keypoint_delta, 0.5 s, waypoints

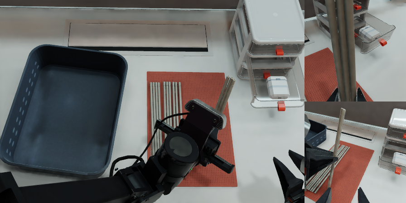R 261 641 248, -41 33 85, 90 1 43, 27. L 155 729 354, 60 34 73, 79 -11 -60, 18. Camera 861, 4 87 49, 100 -5 0

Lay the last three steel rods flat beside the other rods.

R499500501494500496502501500 L524478515427555523449552491
